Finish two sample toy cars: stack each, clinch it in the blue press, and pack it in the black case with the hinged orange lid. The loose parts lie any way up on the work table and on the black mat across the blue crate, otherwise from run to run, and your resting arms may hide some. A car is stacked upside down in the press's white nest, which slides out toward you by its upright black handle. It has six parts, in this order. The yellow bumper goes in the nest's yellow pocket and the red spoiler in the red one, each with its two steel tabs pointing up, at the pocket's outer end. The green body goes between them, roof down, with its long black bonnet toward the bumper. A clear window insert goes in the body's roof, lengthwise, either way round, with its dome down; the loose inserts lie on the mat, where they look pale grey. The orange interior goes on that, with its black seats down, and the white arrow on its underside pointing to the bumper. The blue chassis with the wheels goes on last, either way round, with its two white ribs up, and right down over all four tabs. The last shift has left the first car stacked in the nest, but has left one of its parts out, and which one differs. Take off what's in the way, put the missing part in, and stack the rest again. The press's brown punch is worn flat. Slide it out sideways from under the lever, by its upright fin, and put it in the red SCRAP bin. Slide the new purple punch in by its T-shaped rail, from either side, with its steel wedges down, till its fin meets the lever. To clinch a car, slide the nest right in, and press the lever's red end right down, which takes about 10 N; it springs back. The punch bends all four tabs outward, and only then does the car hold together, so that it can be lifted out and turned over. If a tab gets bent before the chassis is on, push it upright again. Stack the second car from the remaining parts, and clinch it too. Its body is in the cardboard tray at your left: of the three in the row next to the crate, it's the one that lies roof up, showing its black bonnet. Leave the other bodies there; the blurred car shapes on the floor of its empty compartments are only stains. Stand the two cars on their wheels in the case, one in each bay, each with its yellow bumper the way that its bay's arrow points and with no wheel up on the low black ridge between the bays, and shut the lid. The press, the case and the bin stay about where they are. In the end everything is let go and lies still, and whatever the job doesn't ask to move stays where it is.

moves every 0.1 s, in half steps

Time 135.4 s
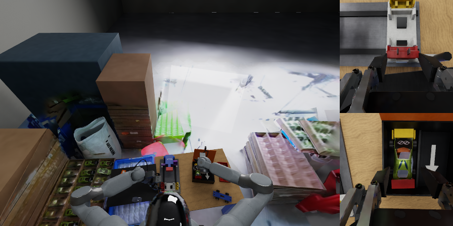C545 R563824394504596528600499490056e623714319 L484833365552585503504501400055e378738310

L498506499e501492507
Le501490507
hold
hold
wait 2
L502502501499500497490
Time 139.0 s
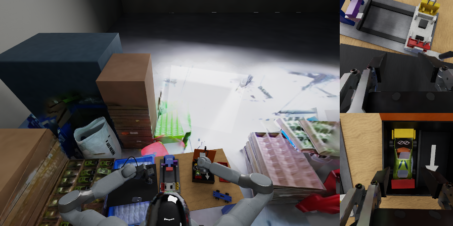C545 R563824394504596528600499490056e623714319 L470819376554582518537496407057e370730301

L433474556495448496500
L426480551494450495500
L427480554495450496500
L419488552495448496500
L420490550494448495500
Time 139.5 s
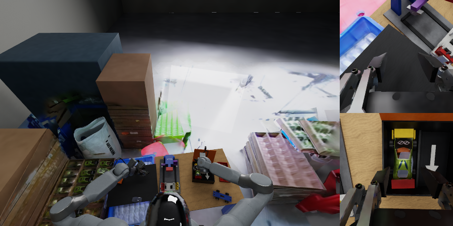C545 R563824394504596528600499490056e623714319 L451814391545581538575489435057e367729293

L415494548493448497500
L415492548495448496500
L412496544495448496500e493486492
L413498542495448496500e496486498
L410498543495450497500
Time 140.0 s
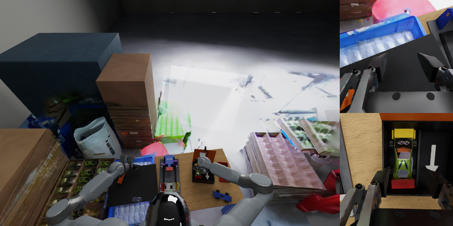C545 R563824394504596528600499490056e623714319 L429814402527582550596482479057e366728290

L410500543495448496500
L410500543495448496500
L414506536494448495500
L413506538496448494500
L409510536495448496500
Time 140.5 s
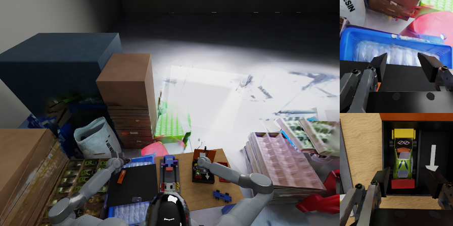C545 R563824394504596528600499490056e623714319 L406815412505584554594478527057e367730292

L409512532494448495500
L409510532495448496500
L405510532495446496500
L408514529496446494500
L406516525495446496500
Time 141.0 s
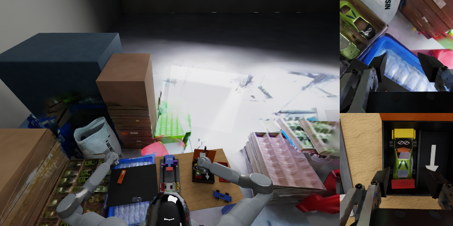C545 R563824394504596528600499490056e623714319 L384819418484587546569476568057e372735300

L403518522495448496500
L405520518496446494500
L400524509494444495500e537532542
L405530503494446495500e542532542
L407538495495446493500
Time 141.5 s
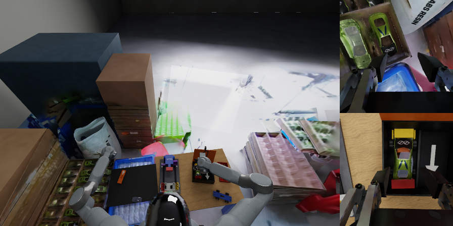C545 R563824394504596528600499490056e623714319 L361826421470590531529478593057e381742310

L417538484495452496500
L431530482497458496500
L451530478495466496500
L463526480497472496500
L478512490498484499500
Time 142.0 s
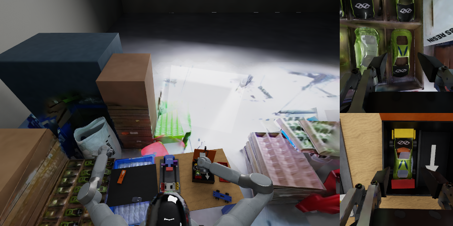C545 R563824394504596528600499490056e623714319 L348834417465592517498481598057e387744318

L491502496
L498496504
hold
hold
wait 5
L496520505500502500500
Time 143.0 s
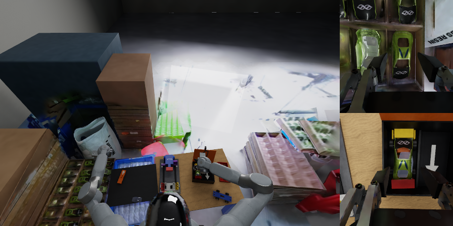C545 R563824394504596528600499490056e623714319 L347834417465592517497481598057e388744319

L492538507497504501500
L488544503
L482540500
L479530497
L484526497
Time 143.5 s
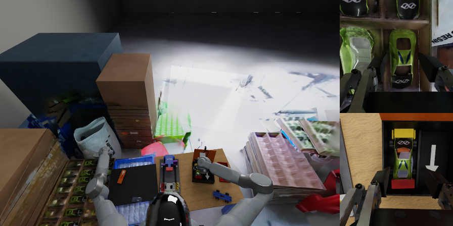C545 R563824394504596528600499490056e623714319 L345843419465592517499482598057e396745326

L487518498
L490516497
L490508497499500502478
L495502497500500500478
L496500498500500500486
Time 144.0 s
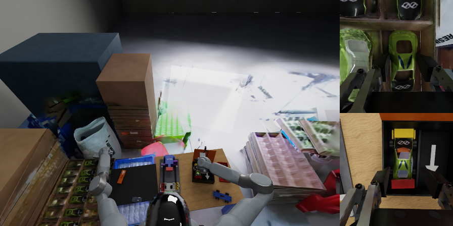C545 R563824394504596528600499490056e623714318 L344846420464592517499482598047e398745328

L498500499500500500488
L498500499500500500489
L498500499500500500489
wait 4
R493494501499498506500 L498482499
R486486502500496513500 L498466499
R480474504503494521511 L501436503
R474468503503492526511 L507416503
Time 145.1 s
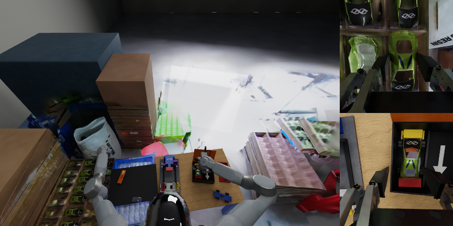C545 R559821394491596528599511494062e626713315 L343836418464592515499483599047e391743322

R469462500502490532508 L546402507518514491490
R465456503505488536500 L585402503530526483490
R470454503505488536500 L615416491534536481490
R469456500502486537500e518482473 L640428494536538480490e442504376
R472458502502488537500e512482479 L644442487534536481490e458502389
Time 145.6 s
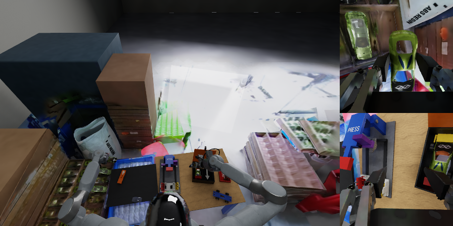C545 R548809394455585527589545508067e631710306 L365816417485588545515457589047e372741294

R478458505503490535500 L641446484535536479490
R477460502503488535500 L636448481535534479490
R474460503503488535500 L634456476534534481490
R473460505502490537500 L637460475534534481490e488492432
R471462504502490537500 L636464472532534480490e497504443
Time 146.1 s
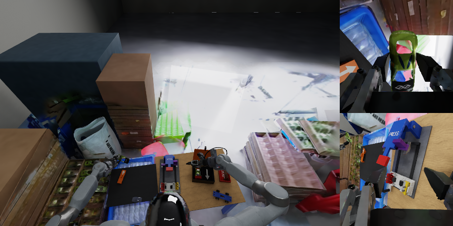C545 R538797394426563523567572519067e632711304 L399803413519568571527427563047e366736274

R471466504503488535500e489498523 L635464474532532480490
R468464502503488535500e484498532 L630466474532532480490
R469468505503488535500 L632466475532532480490
R467470504503488535500 L629470476532532480490e520550481
R462476504503488535500 L633470478533532478490e530570488
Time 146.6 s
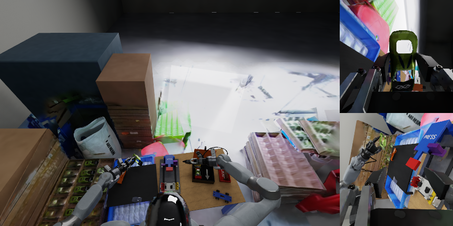C545 R528786393406532513535589528067e627714312 L434794407552537577526407528047e368742268

R462472506502488537500 L628470479531530477490
R462480506502490532500e458526551 L624470482532530480490
R465486508503492530500e456526550 L625470485533530478490
R471492504502492523500 L626470488533530478490
R478500505500494518500 L623472488532530480490
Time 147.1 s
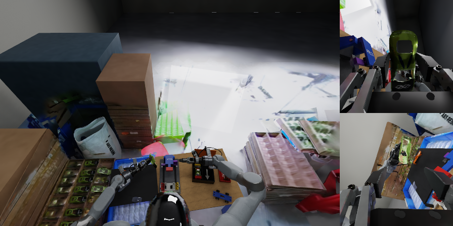C545 R518779394400504504505595532067e617722323 L468785402577502564510401492047e380761273

R483498503502494514500 L622470492532530480490
R483498503501496512500 L620470496533528478490
R493500505501500507500 L602474500527524482490
R498502504 L585482503520520485490
L561482507517514488490e535506566
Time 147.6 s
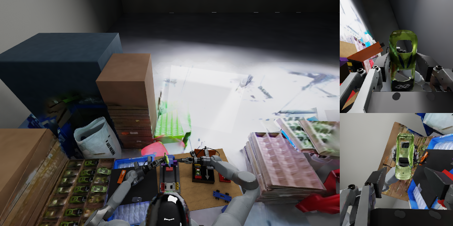C545 R515779394400497502498594533067e613726326 L496777400588474541488407467047e396773288

L552486507513512491490e525498559
L523496507508506497490
Re497492505 L506500505
Re497492505
hold
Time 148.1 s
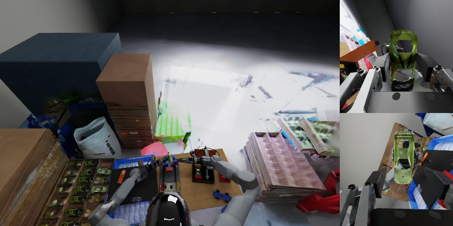C545 R515779394400497502498594533067e613725326 L501776400589470536484408463047e399773295

hold
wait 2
R481500502
R461500503499502497500
R451498501
R453492497
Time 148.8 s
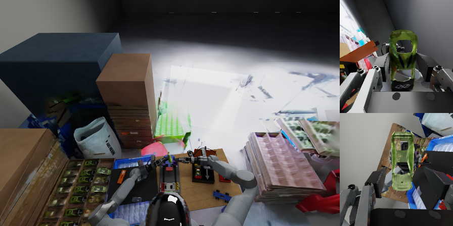C545 R508779395400498503500595533067e612725327 L501776400589470536484409463047e399773295

R463496498
R472496498
R479498499
R481498498
R489500499500498500468
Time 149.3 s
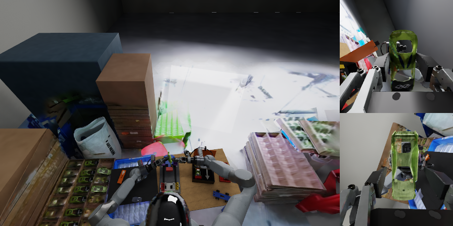C545 R502779395400498503499594533062e610726329 L501776400589470536484409463047e399773295

R494500499500500500468
R498500499500500500478
R501500498500500500491
R501500498500500500491
R500500500500500500491
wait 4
L500500500500500500514
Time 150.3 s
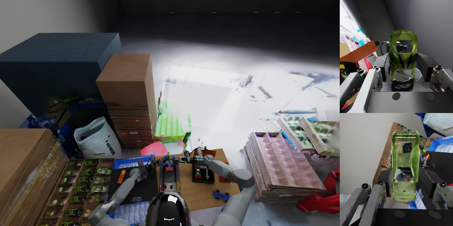C545 R502779395400498503499594533045e609726329 L501776400588470536484409463048e399773295

L500500500500500500513
L500500500500500500510
hold
hold
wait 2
L478508491
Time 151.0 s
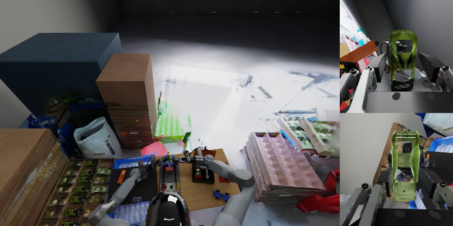C545 R502779395400498503499594533045e610726329 L501776400588470536484409462059e398772294

L457514484
L430530471506500510500
L416536462514500518500e440458473
R521496497502498496490 L412536457525498527487e433448472
R540492495505496494490 L422536449532502535487
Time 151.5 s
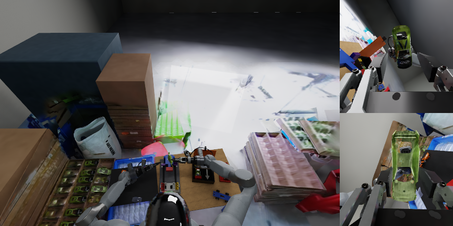C545 R504779394400500501500594534045e611724329 L482783391593479532498414449052e385764288

R549474490517488484490 L426530446532504535491
R547462481526480473490 L426530446532506535500
R529468463530478470490 L431530445532508535500
R508494442531476468490e523428489 L432530447531510537500
R486530433531472468490e506444501 L436530445528514538500
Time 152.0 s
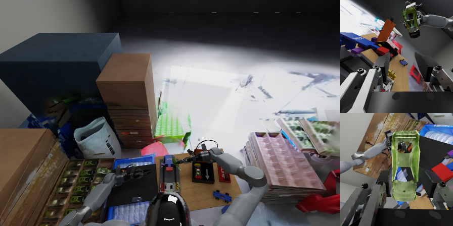C545 R512777385405528487516580557045e617709326 L462792377597505522520437425047e372749281

R473542440531472468490 L435528446528514538500e466448468
R469554449529474467490 L439530446528516538500e472450471
R467554453529474467490 L441528447526518537500
R469556458531474468490 L443528448525520536500
R471558459531474468490 L444530446522520537500
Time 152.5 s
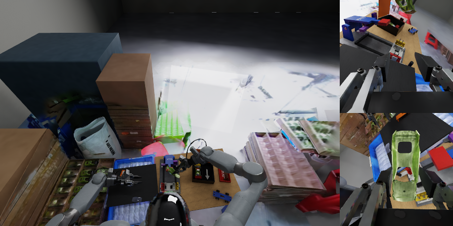C545 R507793375423561480522554581045e613701330 L446800363593535511524466409047e365734274

R474564463529474467490 L446532445522522537500
R475566464529472467490 L451534445521524539500
R477568469529472467490 L455536447518526537500
R481568471529474467490 L457536446516526536500
R485570475529474467490 L462540450515526538500
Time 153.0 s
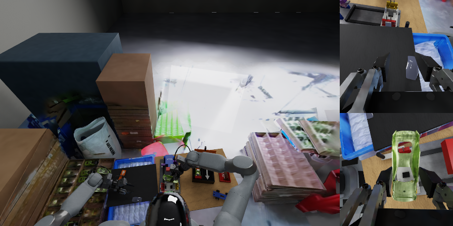C545 R502811369451586487513522597045e603697338 L432811350575566501509490401047e361720270

R488572474527474467490 L466542450515526538500
R490562480523478471490 L482538460512522530500
R493554481519480478490 L491534464508520524500
R499542488515486483490e439478526 L499532475507516519500
R501534489509490486490e437470525 L501528480504512515500
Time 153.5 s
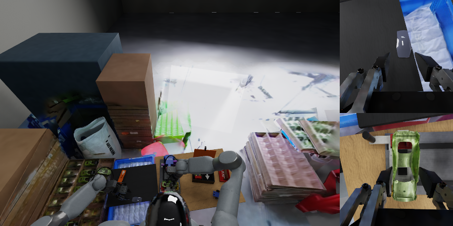C545 R500825366472596498499502600045e588695346 L426821341555583496492500400047e360715268

R503514499506494492490 L503514488501506507500
R504506500 L504504495
L500502500
hold
hold
R504514497502502496490 L512516497504502502500
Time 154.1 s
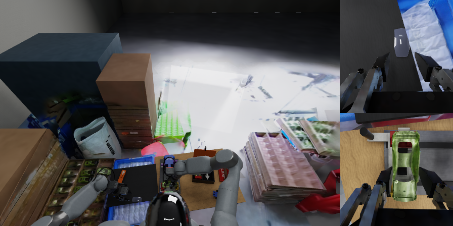C545 R501827366474597500499499600045e584693348 L427822341553585496490501400047e360716269

R506528496503504495490 L525530494505504503500
R502536492e471504510 L532534489
R502536496e468502511 L528534493502500501500
R504528506 L519528498
R504524506 L516522494
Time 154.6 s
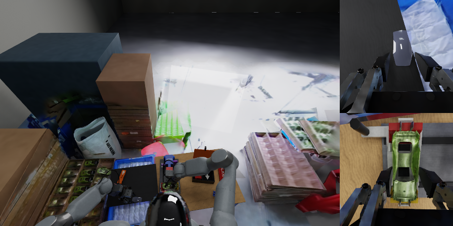C545 R501834365476597501500499600045e580695349 L433830340552585497489504401047e361721270

R500520500 L510516498
R499516502 L506516496
R499508502e485496504 L503510499499500502467
R499504502e487492505 L501504498498500499467
L500500500500500500478
